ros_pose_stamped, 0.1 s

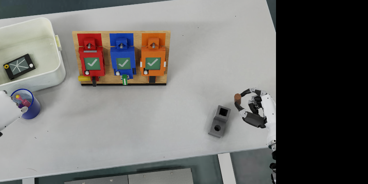R 411 -310 147, 56 83 -6, 82 -54 18, 17, tips -63 124 174, -72 164 191, -67 123 143, -86 121 132, -107 126 124. L 378 314 186, -1 1 -100, 70 -71 -1, 77, tips 28 94 190, 29 201 196, 40 128 150, 61 130 141, 81 136 135. Camera 92 -1 1117, 35 -3 -94, -8 -100 0
right_pose: {position: {x: 0.4108, y: -0.3100, z: 0.1466}, orientation: {x: -0.608, y: -0.399, z: -0.634, w: 0.265}}
right_gripper: {position: 0.0166}
right_thumb: {thumb_x: -0.0630, thumb_y: 0.1245, thumb_z: 0.1740}
right_index: {index_x: -0.0721, index_y: 0.1643, index_z: 0.1913}
right_middle: {middle_x: -0.0666, middle_y: 0.1231, middle_z: 0.1433}
right_ring: {ring_x: -0.0864, ring_y: 0.1213, ring_z: 0.1324}
right_little: {little_x: -0.1071, little_y: 0.1258, little_z: 0.1239}
left_pose: {position: {x: 0.3782, y: 0.3140, z: 0.1861}, orientation: {x: -0.926, y: -0.378, z: 0.002, w: 0.006}}
left_gripper: {position: 0.0766}
left_thumb: {thumb_x: 0.0285, thumb_y: 0.0945, thumb_z: 0.1897}
left_index: {index_x: 0.0293, index_y: 0.2007, index_z: 0.1958}
left_middle: {middle_x: 0.0398, middle_y: 0.1282, middle_z: 0.1498}
left_ring: {ring_x: 0.0606, ring_y: 0.1303, ring_z: 0.1411}
left_little: {little_x: 0.0815, little_y: 0.1356, little_z: 0.1347}

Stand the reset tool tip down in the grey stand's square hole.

right_pose: {position: {x: 0.4038, y: -0.2943, z: 0.1436}, orientation: {x: -0.607, y: -0.302, z: -0.680, w: 0.280}}
right_gripper: {position: 0.0000}
right_thumb: {thumb_x: -0.0630, thumb_y: 0.1244, thumb_z: 0.1741}
left_pose: {position: {x: 0.3792, y: 0.3140, z: 0.1881}, orientation: {x: -0.926, y: -0.379, z: -0.001, w: 0.001}}
left_gripper: {position: 0.0821}
left_thumb: {thumb_x: 0.0285, thumb_y: 0.0948, thumb_z: 0.1897}
left_index: {index_x: 0.0294, index_y: 0.2003, index_z: 0.1959}
left_ring: {ring_x: 0.0606, ring_y: 0.1303, ring_z: 0.1410}
